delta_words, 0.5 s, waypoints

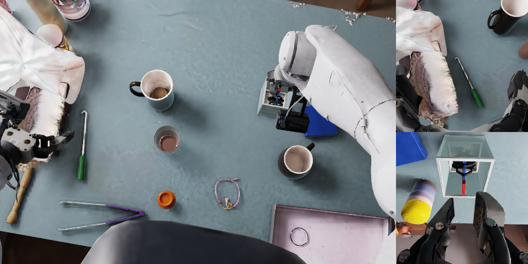R 206 901 330, 1 99 10, -99 0 15, 26. L -326 817 223, 34 59 73, 91 -1 -42, 120. Camera 1039, 0 97 23, 100 0 0

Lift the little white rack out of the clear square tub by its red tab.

R right 1 down 45 away 3 cw 3 close 1
